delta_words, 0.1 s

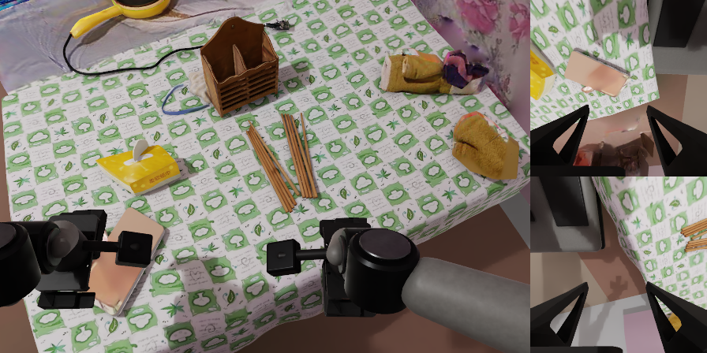R 111 651 178, 0 100 -2, 1 2 100, 89. L -263 645 189, -2 100 0, 3 1 -100, 89. Camera 809, 0 88 47, 100 0 0

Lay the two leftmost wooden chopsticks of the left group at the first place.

R left 4 down 3 away 6 cw 2 tipleft 1 close 5
